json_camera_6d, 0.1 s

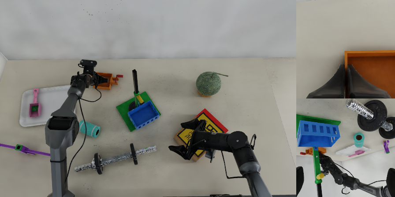R 115 144 851, -75 1 66, -48 68 -55, 103. L -272 -110 1188, 7 -17 98, 99 11 -5, 3. Camera 1046, 0 -43 -90
{"right": {"position": [0.115, 0.144, 0.851], "rotation": [0.454, 0.730, 0.510, -0.475, 0.683, -0.555], "gripper": 0.103}, "left": {"position": [-0.272, -0.110, 1.188], "rotation": [0.096, -0.980, -0.173, 0.993, 0.105, -0.048], "gripper": 0.003}}

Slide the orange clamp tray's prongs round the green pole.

{"right": {"position": [0.115, 0.144, 0.851], "rotation": [0.454, 0.731, 0.510, -0.475, 0.683, -0.555], "gripper": 0.104}, "left": {"position": [-0.270, -0.108, 1.188], "rotation": [0.101, -0.981, -0.168, 0.993, 0.111, -0.051], "gripper": 0.000}}
